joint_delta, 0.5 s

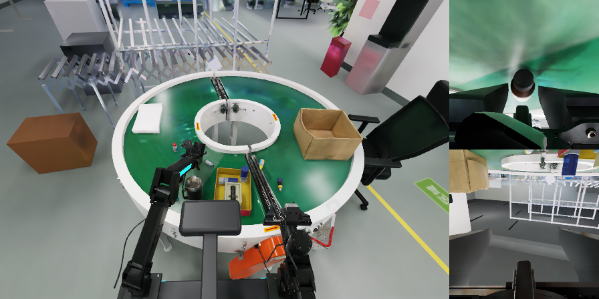R joints 0 0 1 -3 1 -3, 244 -262 184, 100 -4 -7, 3 100 -3, 84. L joints -16 151 119 -15 -30 -30, 639 161 21, 71 32 -63, -42 91 -1, 35. Camera -124 -8 870, 69 -3 -72, -1 -100 3

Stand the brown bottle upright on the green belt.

L500506508497506505479
